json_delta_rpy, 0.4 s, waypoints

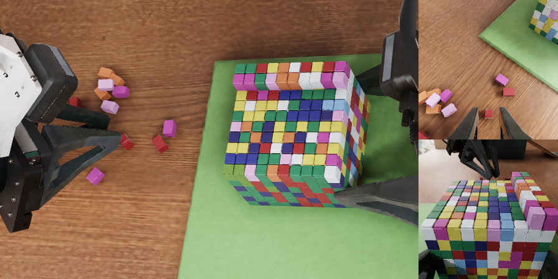R 326 10 28, -2 99 -14, 100 2 0, 81. L 326 212 35, 50 -55 -67, -74 -67 -1, 18. Camera 25 -203 698, 37 41 -83, 18 -91 -37

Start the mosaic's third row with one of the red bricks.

{"right": {"position": {"x": 0.1, "y": 0.0, "z": 0.2}, "grip": 0.83}, "left": {"position": {"x": 2.7, "y": -2.4, "z": -15.5}, "rotation": {"roll": 0.4, "pitch": 0.3, "yaw": 0.2}, "grip": 0.19}}
